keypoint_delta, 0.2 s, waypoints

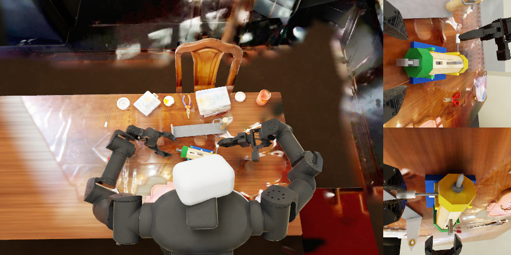R 154 1265 346, -88 48 -3, -48 -87 12, 13. L -97 1235 315, 84 50 -22, -25 0 -97, 74. Camera 1325, 0 94 33, 100 0 0

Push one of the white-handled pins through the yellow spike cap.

R498501492495489501507511497 L500500500499500495502500504
